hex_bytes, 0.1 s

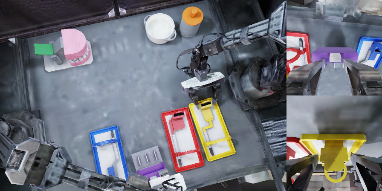R 231 853 181, 21 70 -68, 96 -1 28, 56. L 30 777 -74, -6 98 16, -95 0 -32, 35. Camera 887, 0 97 24, 100 1 0

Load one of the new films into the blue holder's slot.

80080080080080080016E7FE8008078008008006C5
